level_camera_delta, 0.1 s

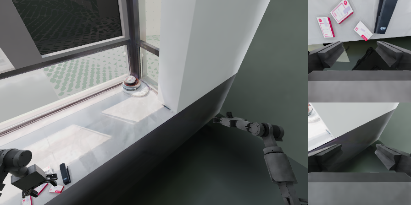R 452 733 648, 0 65 76, 100 -3 2, 74. L -553 864 257, 1 100 -1, 81 0 58, 74. Base. Camera 970, 1 68 74, 100 -1 0

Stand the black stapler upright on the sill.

R500500500500500500500 L500500500500500500500 B509502490
